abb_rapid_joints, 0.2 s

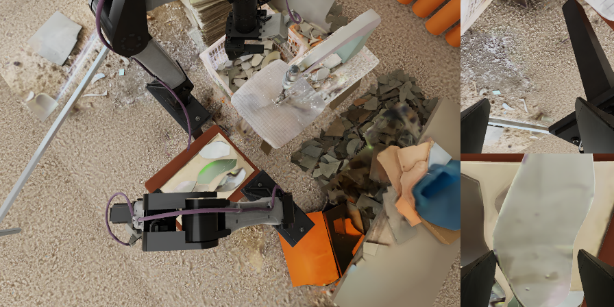R joints 139 134 71 -22 -3 -43, -266 19 -115, -10 2 -99, -4 100 3, 65. L joints -11 79 62 -69 4 37, 209 198 132, 6 -9 -99, -75 -66 1, 68. Camera -91 -108 747, 12 13 -98, 74 -68 0
T_ROB_R: MoveAbsJ [139.4,133.6,70.9,-22.1,-2.7,-42.7], vmax, fine, tool0;
T_ROB_R: g_MoveTo 64.8;
T_ROB_L: MoveAbsJ [-11.1,79.0,62.3,-69.1,4.2,37.3], vmax, fine, tool0;
T_ROB_L: g_MoveTo 67.9;

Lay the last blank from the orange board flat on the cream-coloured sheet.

T_ROB_R: MoveAbsJ [139.4,135.3,70.8,-21.9,-2.6,-42.7], vmax, fine, tool0;
T_ROB_R: g_MoveTo 23.5;
T_ROB_L: g_MoveTo 67.6;
